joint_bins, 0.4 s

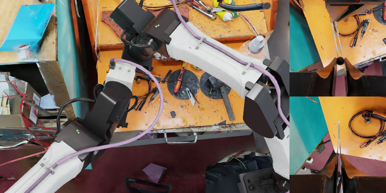R joints 39 124 109 -55 -7 60, 346 38 114, 19 32 -93, -30 -88 -36, 5. L joints -47 80 49 -15 -14 -13, 267 70 118, 63 -33 -70, -47 -88 -1, 13. Camera 13 58 969, 29 -6 -96, -21 -98 0

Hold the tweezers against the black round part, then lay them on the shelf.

121 118 112 129 121 73 0 128 128 128 128 128 128 0
